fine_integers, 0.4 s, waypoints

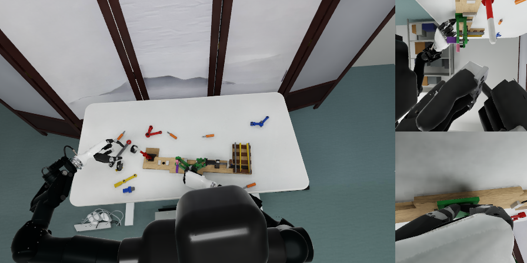R 355 27 25, 63 11 -77, 3 99 16, 0, tips -17 147 181, -14 171 188, -25 143 149, -46 148 144, -68 151 138. L 403 312 220, -9 -96 -26, 100 -9 1, 46, tips 44 112 190, 43 192 193, 49 130 149, 69 135 140, 89 138 130. Camera -7 12 1143, 47 -3 -88, -7 -100 0
35486,2729,2509,1060,24587,1885,0,-1747,14731,18149,-1379,17135,18759,-2501,14271,14933,-4636,14761,14362,-6770,15080,13823,40260,31224,22031,14778,13353,-11290,4577,4370,11178,18964,4307,19225,19264,4940,13036,14854,6940,13454,14033,8942,13796,12951

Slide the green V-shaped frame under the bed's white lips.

35851,2636,2433,1038,24584,1858,0,-1747,14721,18155,-1378,17119,18755,-2499,14271,14929,-4636,14761,14362,-6770,15080,13823,40260,31228,22032,14786,13334,-11287,5171,4379,11263,18962,4308,19220,19265,4940,13036,14854,6940,13454,14033,8942,13796,12951
